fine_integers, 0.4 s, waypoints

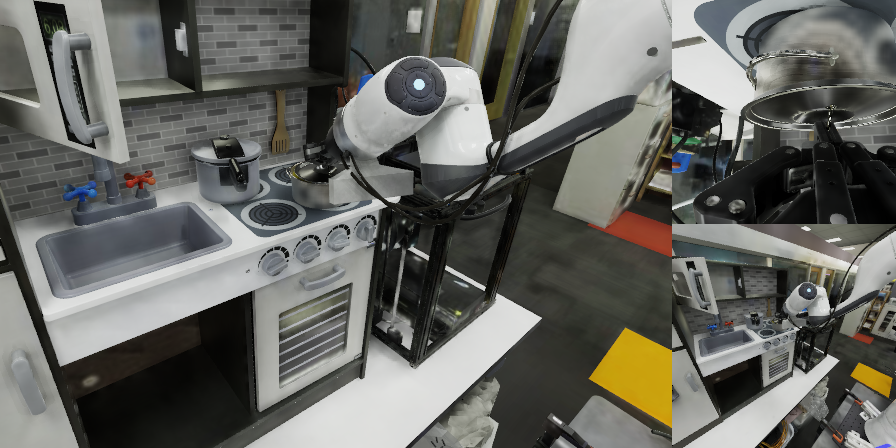R 683 34 83, 77 -27 -58, 33 94 0, 3. Camera 97 524 381, 65 -58 -49, -64 -76 6
68315,3356,8334,3654,21672,-1896,283

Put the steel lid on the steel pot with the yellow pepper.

68319,3350,8312,3629,21593,-1918,4281
